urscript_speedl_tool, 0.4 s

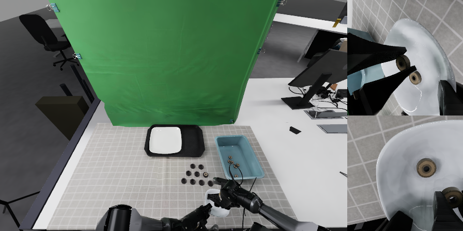R 218 827 177, 0 100 -1, 97 -1 -25, 20. L 157 840 155, 63 66 40, -55 75 -37, 3. Camera 923, -1 72 69, 100 2 0

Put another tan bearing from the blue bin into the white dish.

speedl(in_tool([-0.010, -0.009, 0.031, 0.00, 0.00, 0.00]), a=5) # right
rq_move(232) # right
speedl(in_tool([0.000, 0.000, 0.000, 0.00, 0.00, 0.00]), a=5) # left
rq_move(255) # left
